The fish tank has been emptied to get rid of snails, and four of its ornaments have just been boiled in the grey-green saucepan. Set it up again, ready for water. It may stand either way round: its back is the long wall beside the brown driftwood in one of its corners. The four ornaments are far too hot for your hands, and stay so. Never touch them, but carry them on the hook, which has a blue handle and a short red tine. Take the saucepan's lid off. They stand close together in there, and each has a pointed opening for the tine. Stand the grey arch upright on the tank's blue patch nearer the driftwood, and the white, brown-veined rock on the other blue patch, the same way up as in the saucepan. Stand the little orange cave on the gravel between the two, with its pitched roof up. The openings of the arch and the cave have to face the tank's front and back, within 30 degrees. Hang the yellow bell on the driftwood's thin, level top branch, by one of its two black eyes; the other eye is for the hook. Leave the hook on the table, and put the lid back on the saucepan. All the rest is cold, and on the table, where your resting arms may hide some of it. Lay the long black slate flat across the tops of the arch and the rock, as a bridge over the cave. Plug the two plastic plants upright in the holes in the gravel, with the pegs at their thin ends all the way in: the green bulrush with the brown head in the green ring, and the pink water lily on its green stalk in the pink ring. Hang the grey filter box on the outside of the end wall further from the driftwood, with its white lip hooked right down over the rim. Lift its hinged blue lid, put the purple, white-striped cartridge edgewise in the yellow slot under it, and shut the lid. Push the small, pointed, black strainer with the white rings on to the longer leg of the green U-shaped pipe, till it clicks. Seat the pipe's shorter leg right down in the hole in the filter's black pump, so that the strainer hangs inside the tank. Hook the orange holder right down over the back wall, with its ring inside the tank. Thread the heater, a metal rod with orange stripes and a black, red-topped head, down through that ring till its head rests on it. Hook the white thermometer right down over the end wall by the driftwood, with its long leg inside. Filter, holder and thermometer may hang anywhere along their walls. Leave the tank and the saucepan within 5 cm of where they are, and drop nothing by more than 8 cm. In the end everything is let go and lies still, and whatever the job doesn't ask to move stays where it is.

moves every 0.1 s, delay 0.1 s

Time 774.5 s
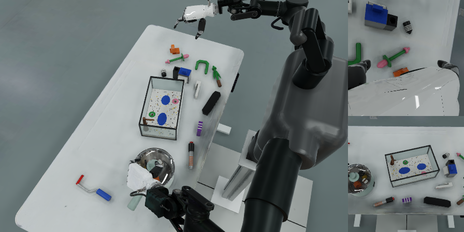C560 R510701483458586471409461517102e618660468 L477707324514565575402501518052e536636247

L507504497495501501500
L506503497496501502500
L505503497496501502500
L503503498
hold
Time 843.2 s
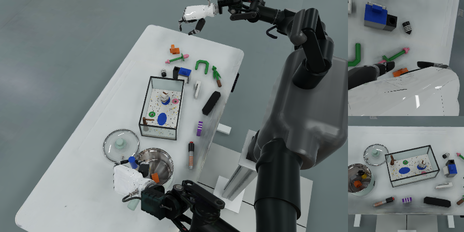C560 R510701483457585470410461517035e617670465 L467685316496564577400497497021e544627245

L492501488
L492502488
L492502487
L494502489
L495502491
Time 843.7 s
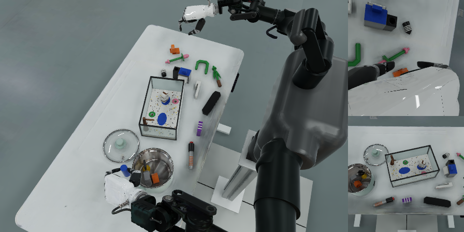C560 R510701483457585470410461517035e617670465 L462685309496564577400497497021e543627245

L496502493
L497502494
L497502494
L497502494
L498502495
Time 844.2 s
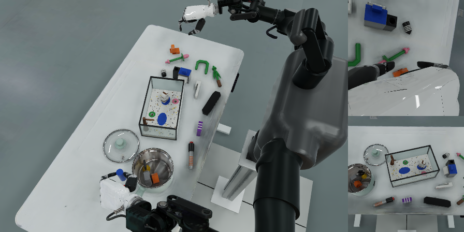C560 R510701483457585470410461517035e617670465 L459685306496564577400497497021e543627245

L499502497
L500502499
L501502500
L501502500
L501502500
L501502499
hold
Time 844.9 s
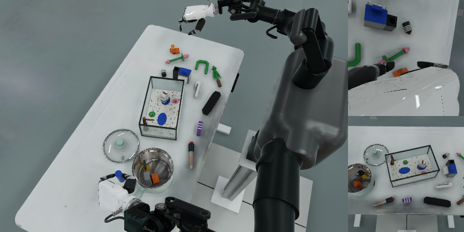C560 R510701483457585470410461517035e617670465 L459686305496564577400498497021e543627245

hold
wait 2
L509501512
L517501525
L517500524
L516499524
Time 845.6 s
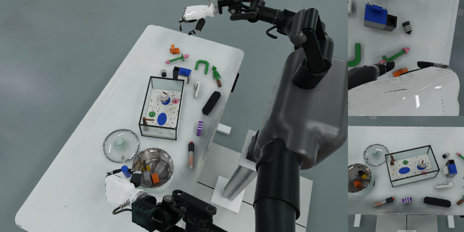C560 R510701483457585470410461517035e617670465 L463687311496564577400498497021e543627245

L518500527
L517499525
L517499525
L518500528
L516500526
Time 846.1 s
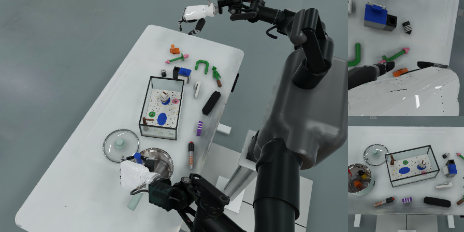C560 R510701483457585470410461517035e617670465 L472688322496564577400498496021e542628246

L516501525
L515502524
L513502520
L506507511
L502512504
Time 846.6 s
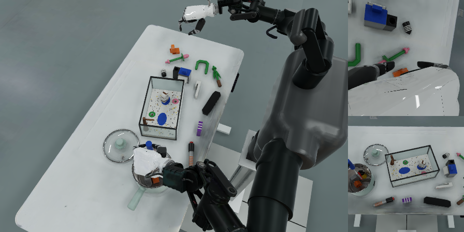C560 R510701483457585470410461517035e617670465 L480689332496564577400498497021e538630247

L502514501
L500511500
L500509500
L500508500
L500508500
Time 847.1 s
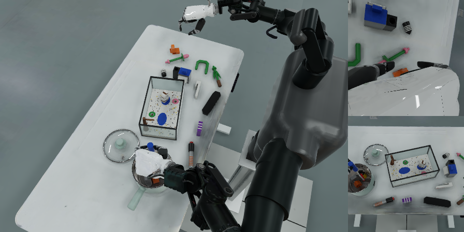C560 R510701483457585470410461517035e617670465 L480695333496564577400498497021e535632248

L499507500
L499507500
L499506500
L500503500
hold
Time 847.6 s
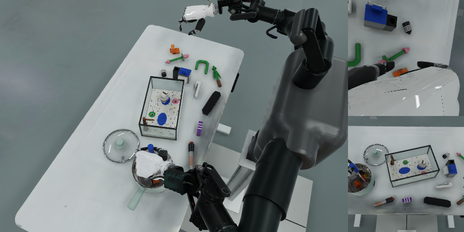C560 R510701483457585470410461517035e617670465 L480698333496564577400498497021e533633248

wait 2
L497499500
L495499499
L493498499
L493498500
L493498500
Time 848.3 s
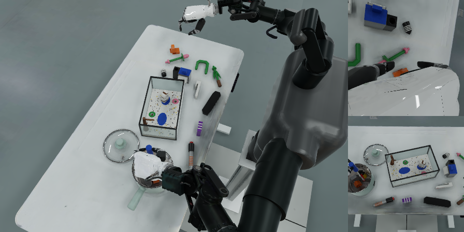C560 R510701483457585470410461517035e617670465 L478698332496564577400498497021e533634249

L493498500
L493498500
L493498500
L493499499
L493499499
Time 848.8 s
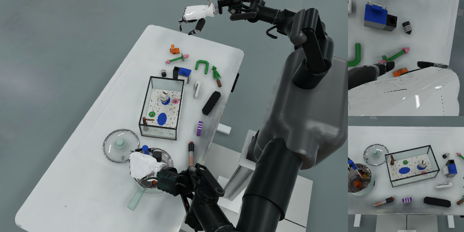C560 R510701483457585470410461517035e617670465 L475698332496564577400498497021e532634249

L493499500
L493499500
L493499499
L493499499
L495498500
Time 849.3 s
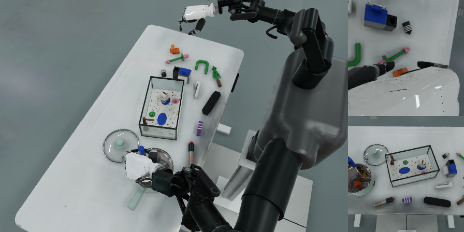C560 R510701483457585470410461517035e617670465 L472698331496564577400498497021e532634249

L498498501
L499498501
L499498501
L499498501
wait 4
L503500501
L506500502
L509501502
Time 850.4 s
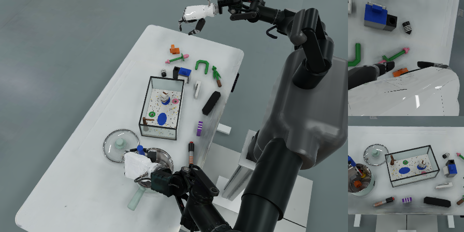C560 R510701483457585470410461517035e617670465 L472697332496564577400498497021e531634249

L509502500
L509502500
L509502500
L509503500
L509503500
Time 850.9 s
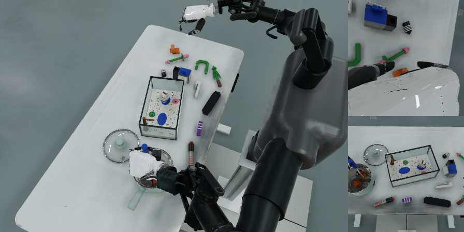C560 R510701483457585470410461517035e617670465 L475697333496563577400497497021e532634249

L506502500
L506502500
L507501500500500500490
L506501499
L506501499
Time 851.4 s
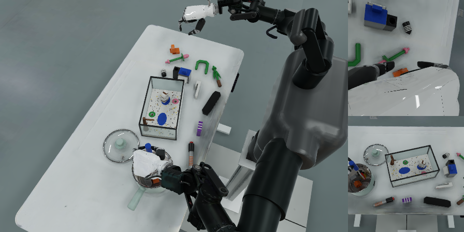C560 R510701483457585470410461517035e617670465 L478697333496563577400497497021e533634249

L508500500
L506501500
L503502499
L501502499
L502502499
